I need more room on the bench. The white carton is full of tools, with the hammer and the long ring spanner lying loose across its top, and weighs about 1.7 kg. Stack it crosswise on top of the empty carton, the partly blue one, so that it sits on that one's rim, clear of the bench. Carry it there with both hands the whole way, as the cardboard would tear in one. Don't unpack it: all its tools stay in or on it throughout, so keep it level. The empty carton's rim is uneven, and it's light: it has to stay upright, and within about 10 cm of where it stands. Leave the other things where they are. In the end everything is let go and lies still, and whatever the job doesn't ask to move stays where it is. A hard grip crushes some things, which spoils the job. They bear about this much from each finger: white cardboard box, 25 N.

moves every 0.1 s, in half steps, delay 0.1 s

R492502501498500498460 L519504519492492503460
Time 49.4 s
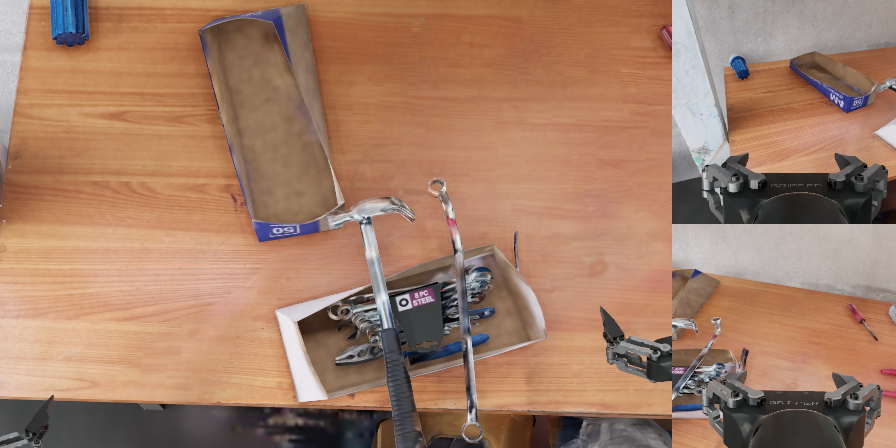C571 R588771330481563575597502523102e619721180 L417770298524558578596497473102e411721154

R484504504494498499460 L538508539487484506460
R477502506492496499460e540468534 L562496549486486504460e359474574
R479502507493498497461e546456540 L563500545484486504463e293430614
R476506504491496495474 L564518535479484509475e292438667
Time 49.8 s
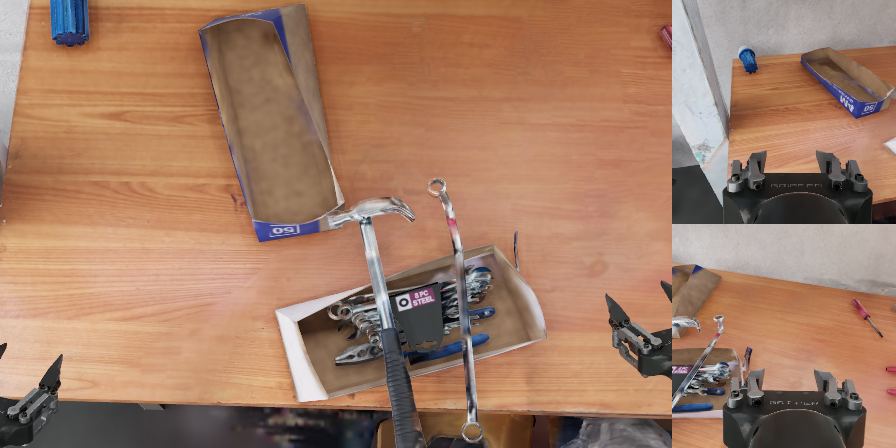C571 R586772331481566572597503523056e623719184 L424770306514564576599497484055e400723164

R474506502491496497486 L572524532475482510487e335482709
R477504506493496497500e535466543 L573524529475482512500e389530731
R474506504491496497500e540454551 L571524528474480514500e446568735
R476508504491496495500 L571520526476482514500e503598722
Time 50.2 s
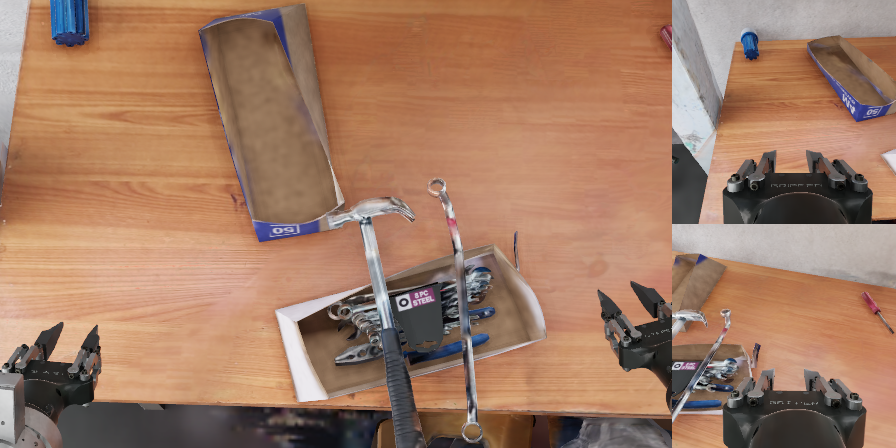C571 R581774332481571568597502525036e629714192 L435773313504573569600498496036e376722194

R474508504491496497500 L573516527478482513500e552614700
R474510502491498497500e526466553 L577512529481484511500e483468763
R476510504491498497500e529458556 L577510527487488506500e445282848
R486506500495496497500 L512514512488486514500e455264776
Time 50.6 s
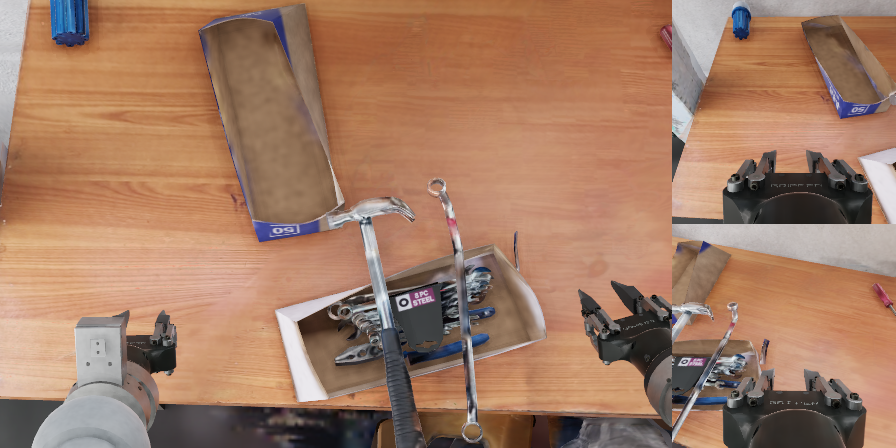C571 R576776332481576563597502526036e634709201 L454774317498580559600500504036e378732234

R488506502495498497500 L495524507485476518500e509242776
R484512502491498497500e508494537 L490526512483468523500e570222777
R474510504492498499500e509494545 L498524514483466525500e614252750
R482512505493498495500 L499518522486466528500e644280715
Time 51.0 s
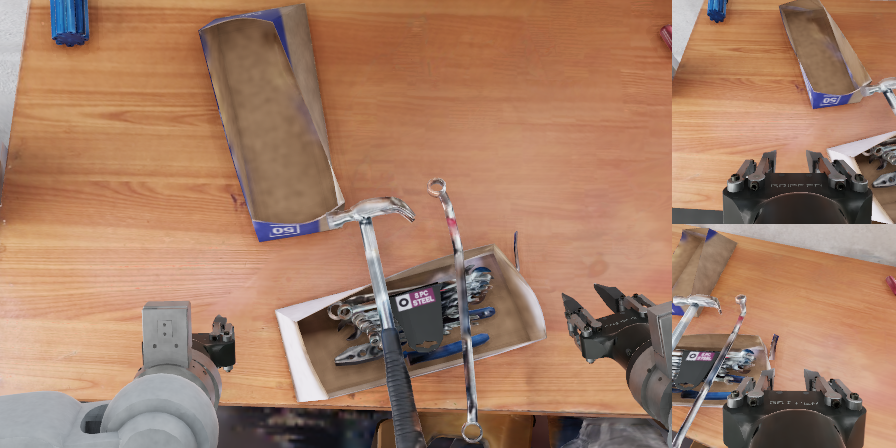C571 R572778332481579558596502528036e636707209 L468777315497586551600499507036e380707272

R478514503491496497500 L502510530490468530500e654324665
R476514504491496497500e510480553 L525502531497478521500e637394603
R484512504493498495500e510478551 L550508511495488509500
R482512503493498495500 L560514493493492505500
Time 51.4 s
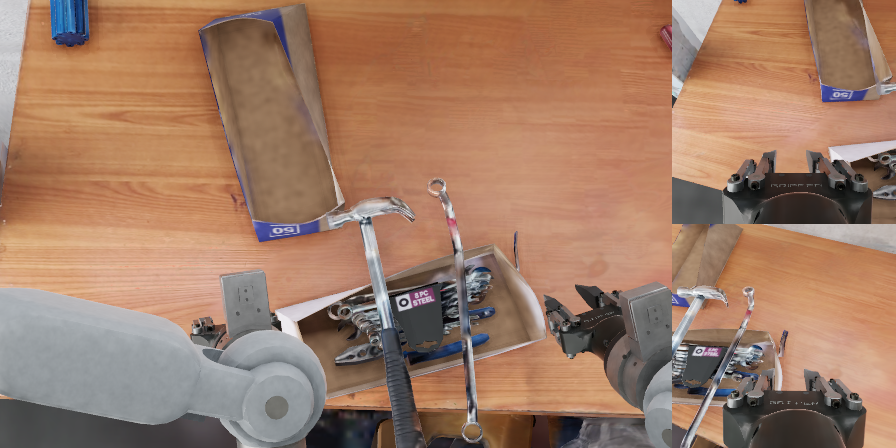C571 R567782332482583553596502530036e638706218 L474780317478588541596514523036e406680301

R482514503491498497500 L563512489494492503500e596480536
R480514501491498497500 L561512489496492503500e591484529
R486514502493498497500 L555510490496492503500
R484512502 L547510487496494503500
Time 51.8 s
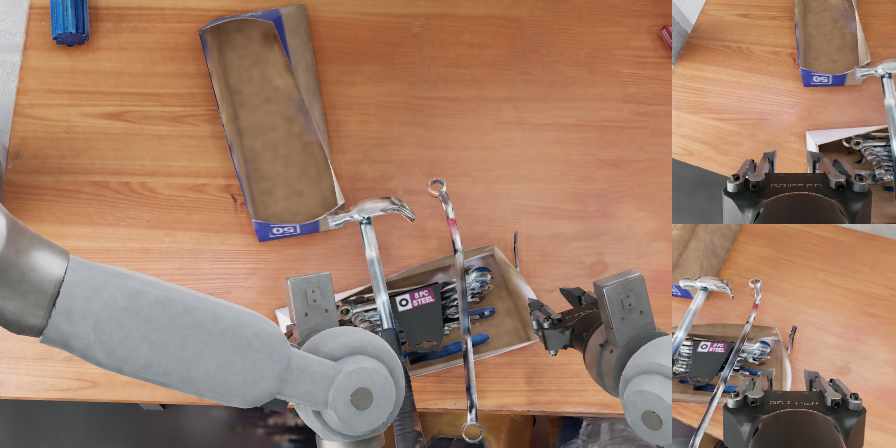C571 R563785332483586548595502531036e638704226 L487783313473590535594517528036e424678308

R490510501496500499500 L539510488
R494506499e501486522 L521506493498498500500
R496504503498498498500 L513506492
R500506502 L517504491498498500500
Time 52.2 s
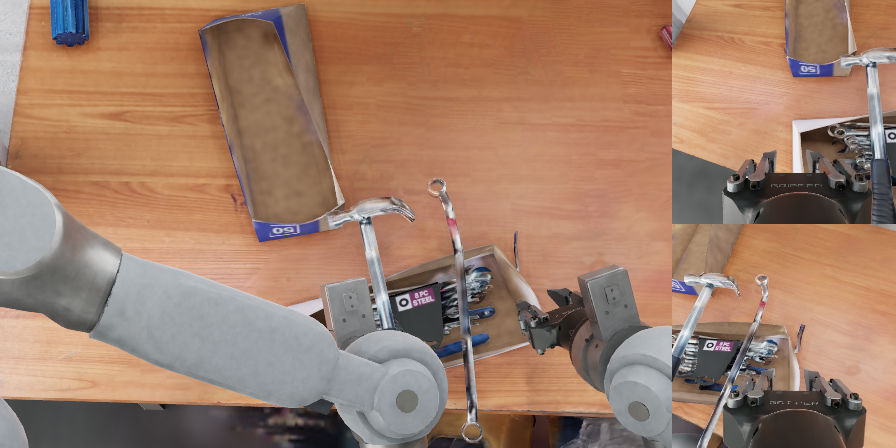C571 R561786332483588545595502531036e638703231 L494784311472590533594518530036e433679310

R496506501 L521504489
R496504501498500498500e501488518 L517504493
R498504500e501482520 L513504494498498500500
R501502504 L511504494
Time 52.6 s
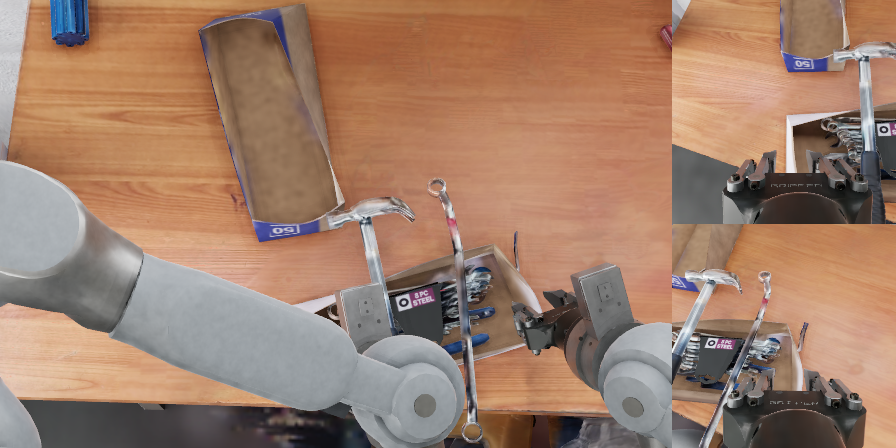C571 R560787332483588544595502532036e638703233 L497785309471590532593519530036e437679310

L512502496
R498502500498500500500 L511502494
R498502500e500486514 L509502495500498500500
Re502486512 L505502495
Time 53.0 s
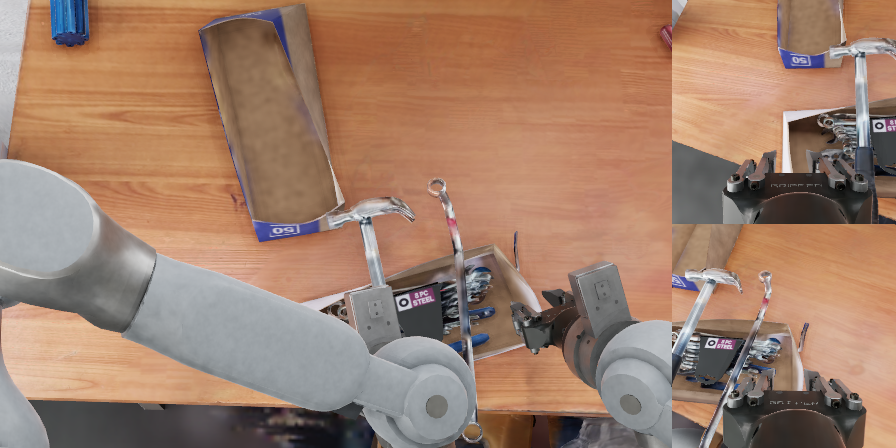C571 R559788332483589543595502532036e638701235 L499786309471591531593519531036e439679310

R504502501
hold
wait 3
R498522512 L493522507499500504500
R496542525 L486542516497500509500
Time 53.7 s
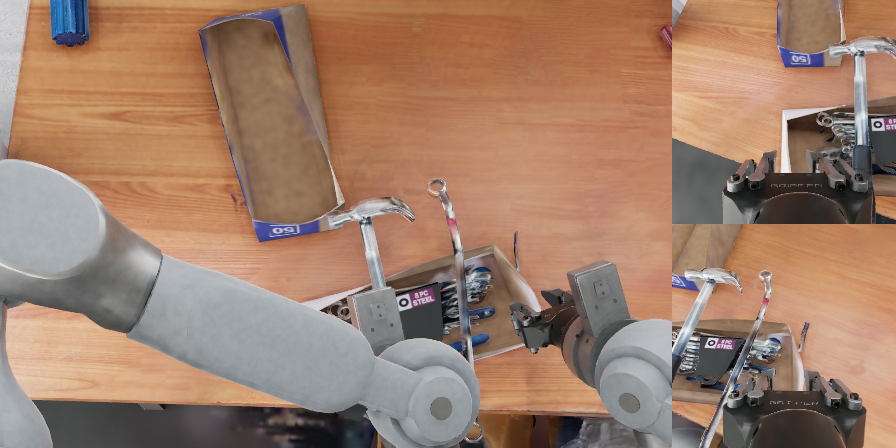C571 R559789333484589543595502532036e638700236 L499786308470590531593520531036e440680310

R496536513 L490532514499500506500
R496530513 L492526513
R494532515e493502531 L492530513498500502500
R492534515e491498534 L486532512e487540496
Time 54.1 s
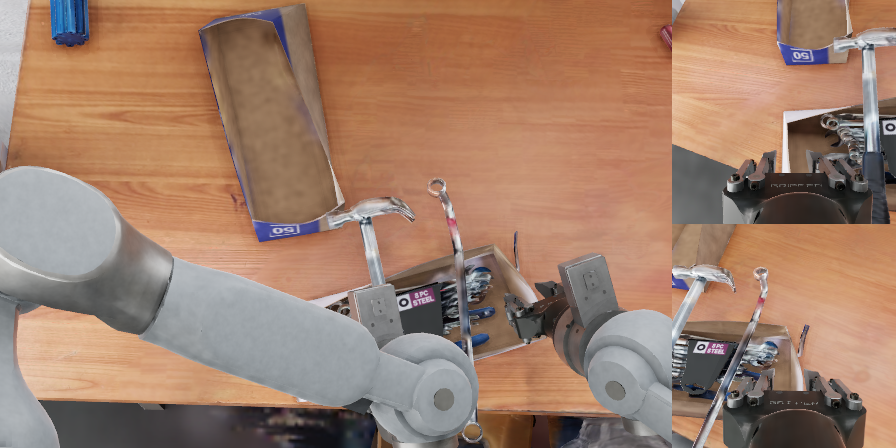C571 R558795336484589544595502532036e636704240 L497793311467590530592524531036e441683310

R498526512 L490524514e485536496
R496520511 L491520505
R497516509 L495514507
R497514507e495494521 L493512507
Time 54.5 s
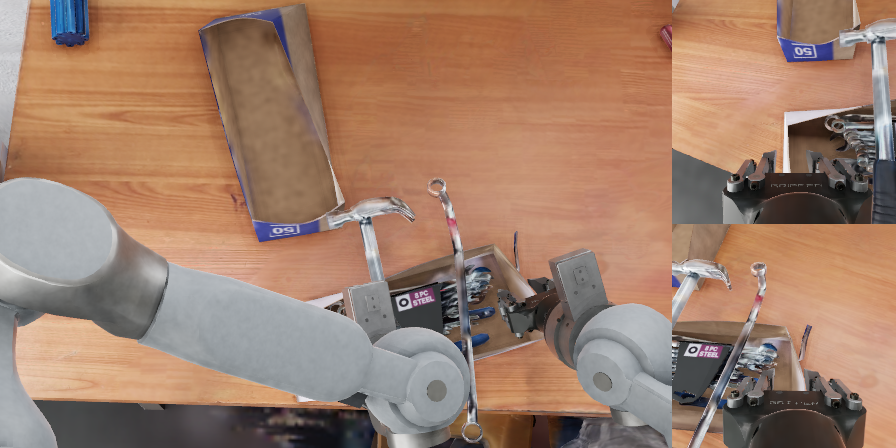C571 R558800339484589543595502532036e635704244 L495798312466590529592525531036e440688310

R497514505e497488523 L493512507
R497510505 L495512507
R497510505 L495510507
R497512505 L495510507500500502500
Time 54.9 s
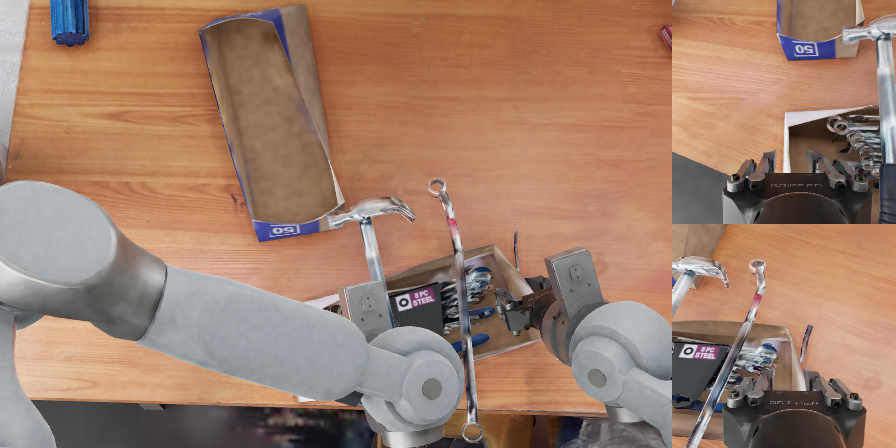C571 R557803340484589543595502532036e634703247 L494800313466590529592525531036e439690310

R499508504 L495508505
R498504500e498490514 L498504502e494512499
Re498490512 Le494510499
hold
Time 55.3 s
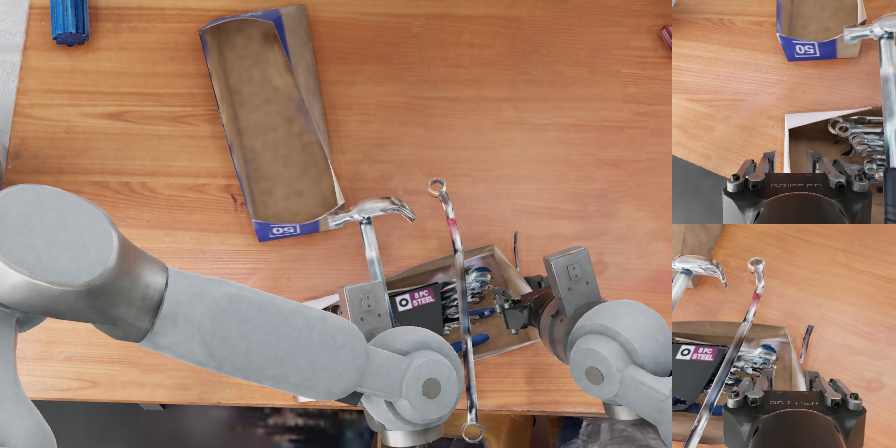C571 R557804341484589543595502532036e634703249 L494801314465589529592526531036e439691310

hold
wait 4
R500502498500500498494 L500500502500500500494
R500502498500500498494 L500500502500500500494
R498500500500500500488 L500500500500500500488
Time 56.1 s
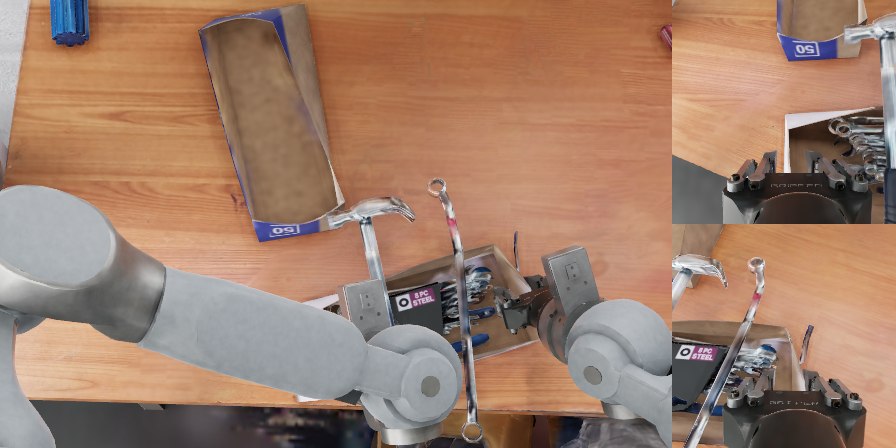C571 R557804341484589543595501532033e634702249 L494801314465589529592526531033e438692309

R500498500500500500488 L500500500500500500488
R500500500500500500488 L500500500500500500488
R500500500500500500488 L500500500500500500488
R500500500500500500489 L500500500500500500489
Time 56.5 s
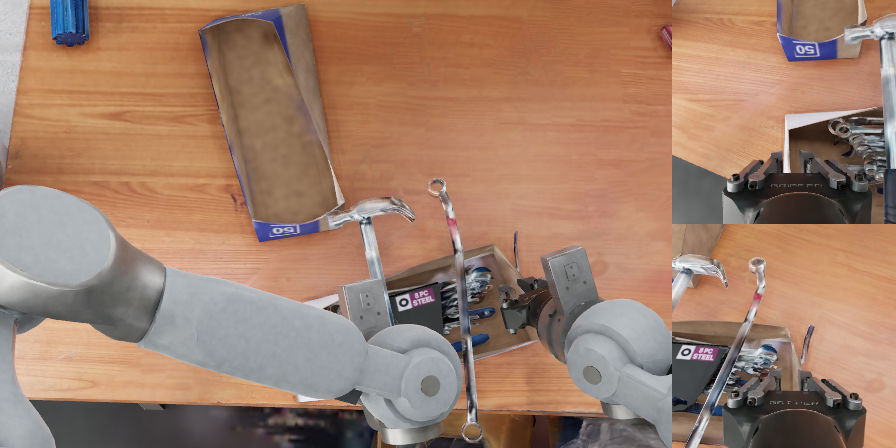C571 R557804341484589543595501532018e634702249 L494801314465589529591525531018e438692309

R502500500500500500491 L500500500500500500491
R502500500500500500494 L500500500500500500491
R502500500500500500494 L500500500500500500495
R502500500500500500504 L500500500500500500495
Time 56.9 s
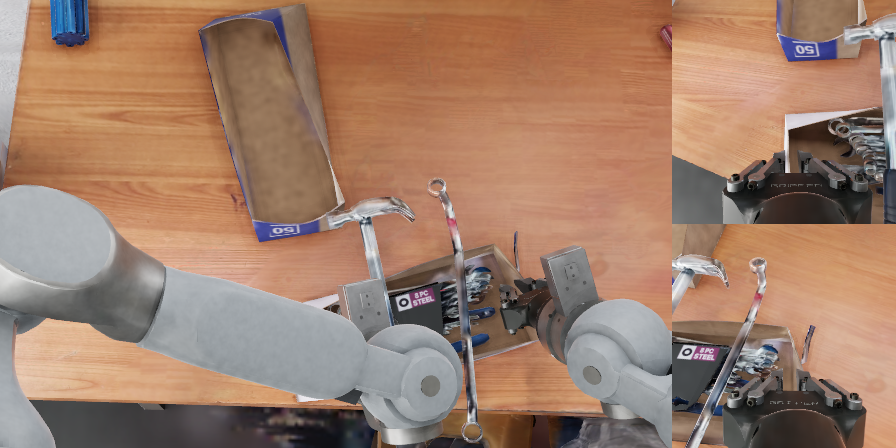C571 R557804341484589543595502532016e634702249 L494801314465589529592525531015e438692309

L500500500500500500494
L500500500500500500504
hold
hold
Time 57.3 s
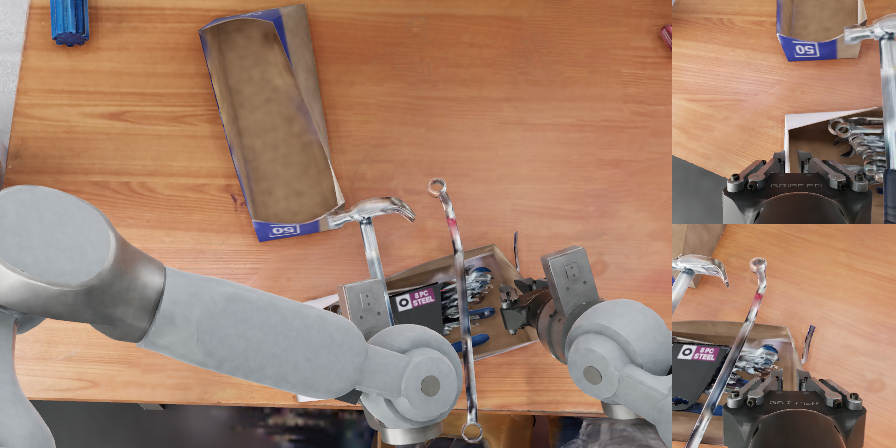C571 R557804341484589543595502532016e634702249 L494801314465589529592525531015e438692309

R500494502 L500492500
R500486502 L500486500
R499470506 L498470502
R496456515 L497458509
R492446527506502499500e500474516 L494454515
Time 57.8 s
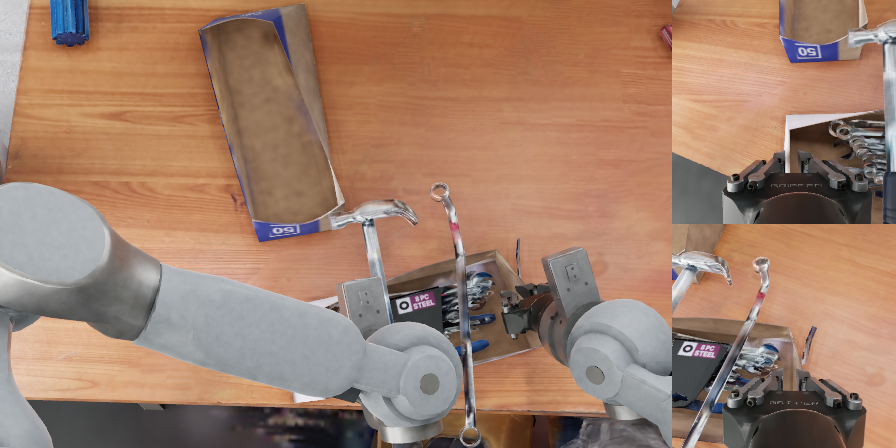C571 R557802338484590541595502532016e634701249 L493798314465589528591526531015e437690310

R491444532506502499500e499474520 L492456517502502500500
R490456530 L492468515
R492468526 L494478511
R493478519 L497488505
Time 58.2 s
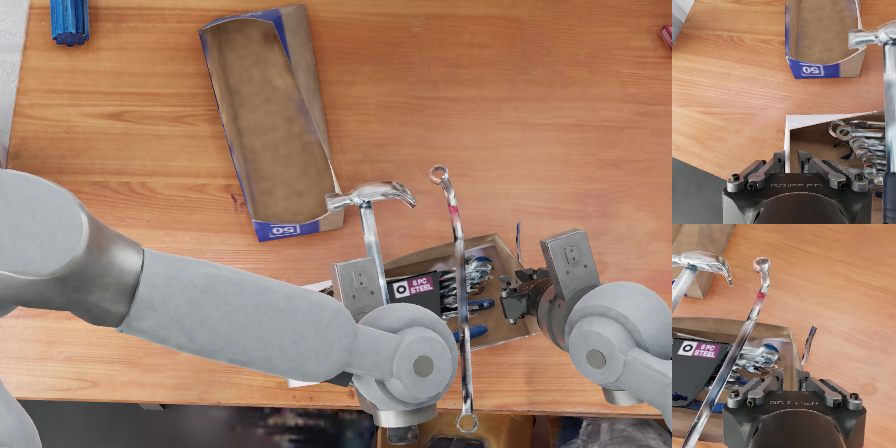C571 R556796341485590541595502532016e634698251 L492792317466589529592525531015e435684310

R497482519e499490508 L500492502
R498484516e499490508 L500494500
R498486516 L500494500
R496486517 L500494500
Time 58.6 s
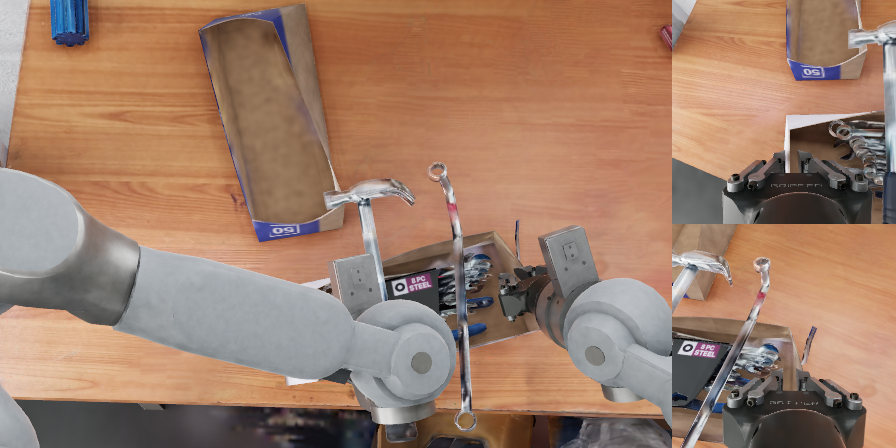C571 R555795341485590541595501532016e634697252 L491791317466589529592525531015e435683310

R496486515 L500494500
R498488514
R500492510
R501494506
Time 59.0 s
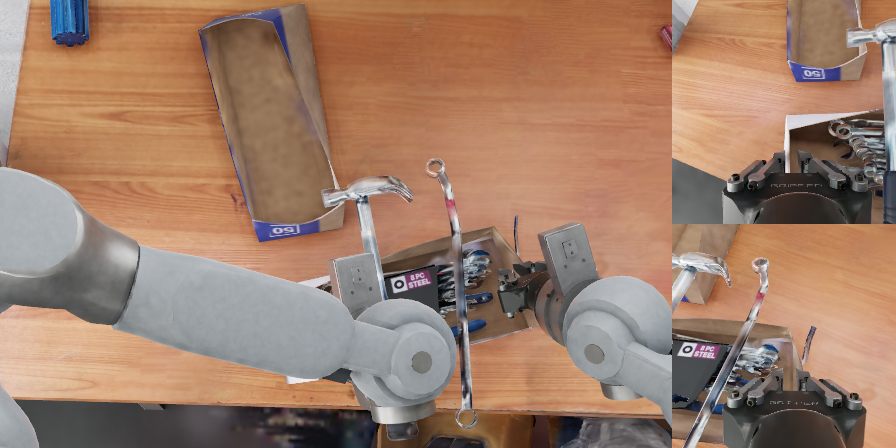C571 R555794343485589542595501532016e634697252 L491791317466589530592525531015e435683310

R501498504
hold
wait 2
R497490509 L495490509
R492480515500502500500 L490482516500502500500
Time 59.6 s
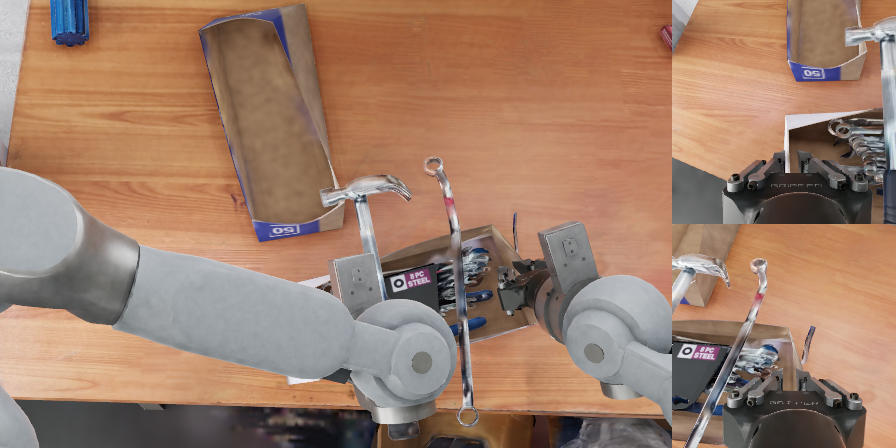C571 R555793343485589543595501532016e634696253 L491790317466589529592525531015e434682310

R480466531 L477468536
R472460543500504500500 L469462547500504500500
R468462553e474478558 L465464560
R466468554502502500500e471472563 L464472558500502500500
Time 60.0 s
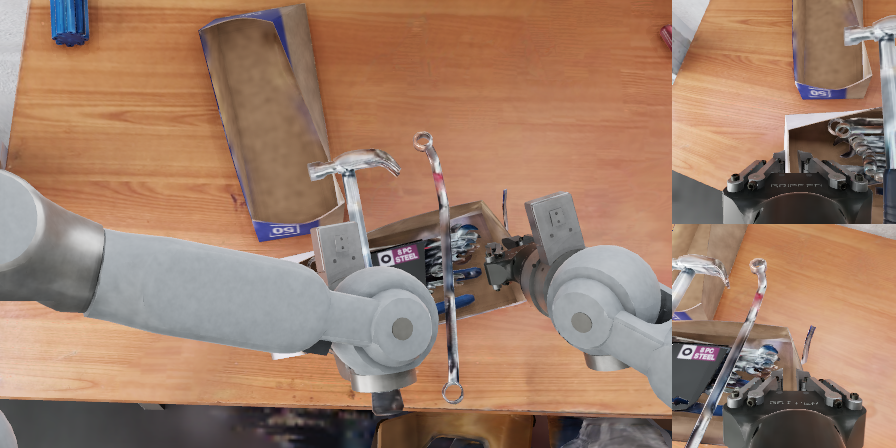C571 R550786350485589543596502530016e631696259 L486784325466589530592526529015e428678309

R467474551502504498500 L465474560500504498500
R480486531 L478484540
R480490531 L476486540
R474492540e469476549 L470488553502502500500
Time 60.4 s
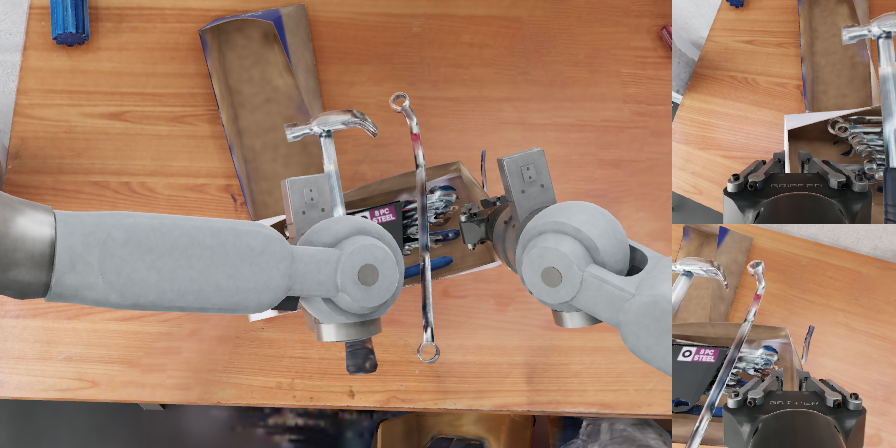C571 R544781358486589544596501528016e626693269 L480780334467590530593525526015e420674307

R464484556500502500500e459468561 L458482569
R479490534 L474488544
R478496532500502498500 L472492543502500500500
R472500541 L466494556502504498500
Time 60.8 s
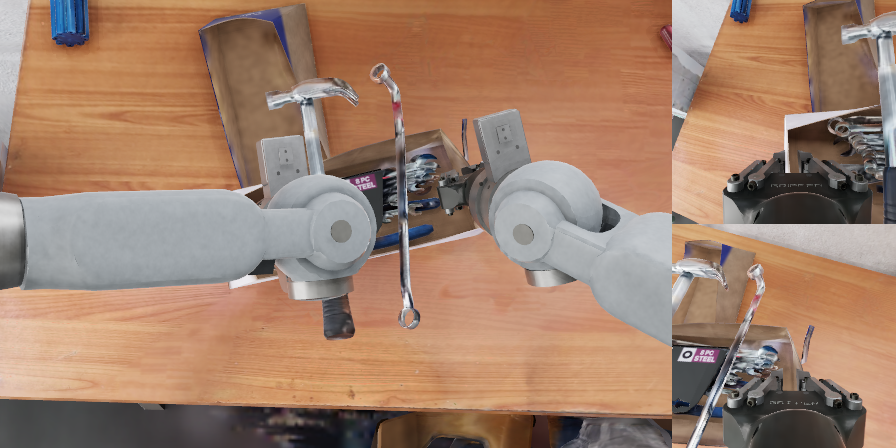C571 R538778367487588545596501526016e619689278 L474777343468589531593525526015e416672305

R462494554502502498500e449476554 L454490572
R479496534e467466535 L473492547
R478500532 L474496544
R472504541498502498500 L466500556504502499500
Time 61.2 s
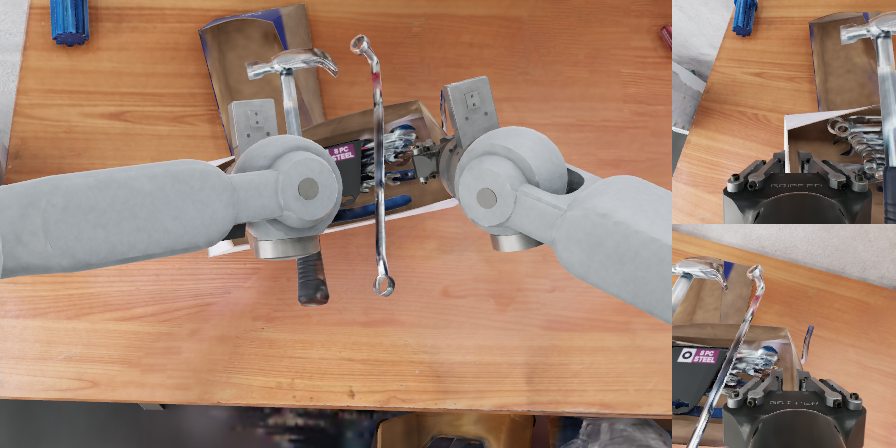C571 R532777376488588546597500525016e612685286 L468776352469590532594524524015e411671304

R462500554500502498500 L454498570e472512488
R476500532e462478530 L470498545e481512493
R478504532502502498500e460476528 L472504543503500495500
R472510543 L468510555503502495500
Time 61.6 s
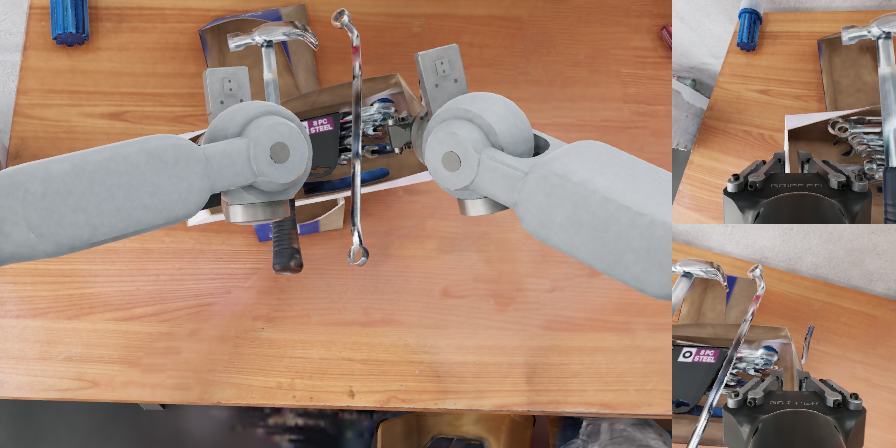C571 R526776384490588547597499524016e603684293 L462777362470589534594523524015e408673302

R457510553502500498500 L453510566
R465516548501500496500 L459518561506500497500
R469518537501500496500e444494529 L463522550505500495500e480530491
R474520526501500496500e451490524 L469520539503500495500e483530492
